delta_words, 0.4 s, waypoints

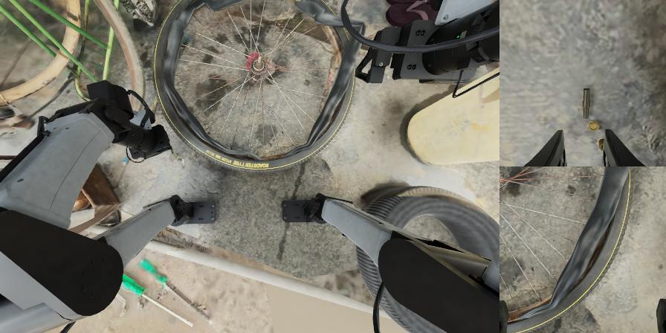R 254 257 223, 0 89 45, 100 0 0, 98. L -274 508 149, 0 100 9, 92 -4 38, 28. Camera 561, 1 98 17, 100 -1 0

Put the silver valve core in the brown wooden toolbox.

R right 0 L left 1 down 7 away 12 tipaway 4 cw 2 tipleft 1 close 1
